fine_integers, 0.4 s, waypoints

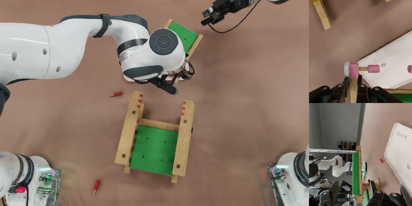R 560 -178 246, -43 88 -18, 17 -11 -98, 57. L 353 -67 197, 25 -17 -95, 56 83 -1, 14. Camera -82 7 1034, 35 2 -94, -1 -100 -2
56009,-17799,24649,-16893,-4797,2587,5720,35271,-6695,19658,8245,27257,-1382,1426

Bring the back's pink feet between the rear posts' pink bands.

52332,-10150,23234,-16811,-4802,2565,6631,35270,-6685,19614,8231,27273,-1402,11
